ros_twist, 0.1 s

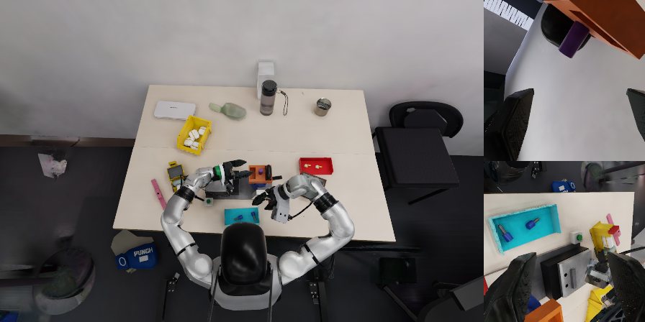R 205 -59 229, -19 65 -74, 14 76 64, 56. L 368 -22 194, 22 -96 -17, 80 28 -54, 74. Camera 2 0 1058, 41 0 -91, -4 -100 -2

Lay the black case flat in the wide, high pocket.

right_twist: {linear: {x: 0.000, y: 0.000, z: 0.000}, angular: {x: 0.02, y: 0.01, z: -0.01}}
right_gripper: {position: 0.056}
left_twist: {linear: {x: -0.012, y: -0.049, z: -0.010}, angular: {x: 0.48, y: -0.34, z: -0.35}}
left_gripper: {position: 0.077}
